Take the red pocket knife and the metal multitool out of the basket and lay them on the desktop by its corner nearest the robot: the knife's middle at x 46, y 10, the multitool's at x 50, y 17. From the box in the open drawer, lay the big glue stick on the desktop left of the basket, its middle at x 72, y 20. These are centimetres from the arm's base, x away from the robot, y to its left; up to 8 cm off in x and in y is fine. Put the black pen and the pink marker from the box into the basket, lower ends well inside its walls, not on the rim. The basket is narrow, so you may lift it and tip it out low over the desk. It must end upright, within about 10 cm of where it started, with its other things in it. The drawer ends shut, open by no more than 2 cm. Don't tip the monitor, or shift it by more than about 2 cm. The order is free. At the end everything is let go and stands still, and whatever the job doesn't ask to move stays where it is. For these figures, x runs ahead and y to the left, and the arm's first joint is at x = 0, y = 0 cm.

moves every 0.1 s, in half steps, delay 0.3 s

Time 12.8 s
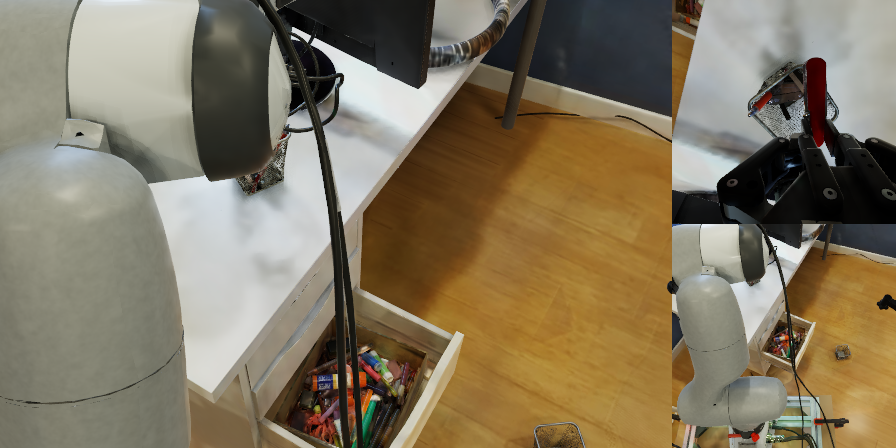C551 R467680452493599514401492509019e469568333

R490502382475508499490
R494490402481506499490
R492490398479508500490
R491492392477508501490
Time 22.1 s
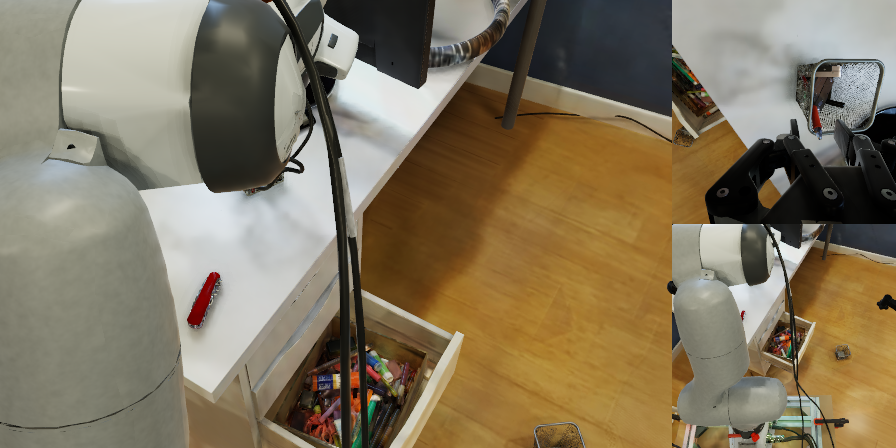C551 R482685444489597519448478582042e471564329

R497496497
R498496494
R498496494
R498496492
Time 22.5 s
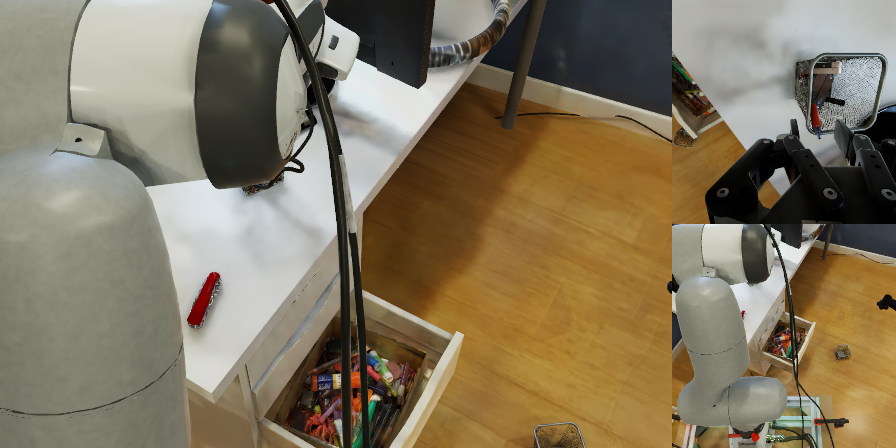C551 R482687446489598519449478583042e471566331

R498496492
R498496492
R498496492
R498496492
R498496492
R498496492
R498496492
R500496492
R500496492
R500496492
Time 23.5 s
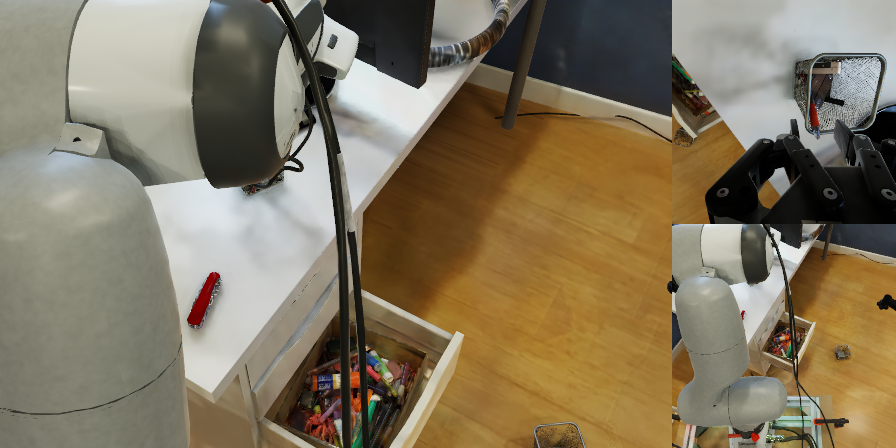C551 R482687446490598519448478583042e471566332

R496512495
R491530498
R490544501
R490554507
R493546511
R494542516
R495536518
R494532521
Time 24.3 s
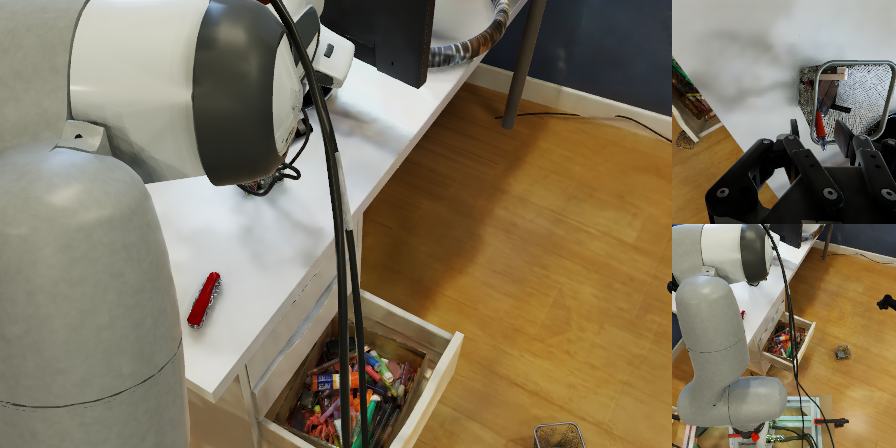C551 R481691445490598517448480583042e471568333

R494530523
R494528523
R492528523
R492526523
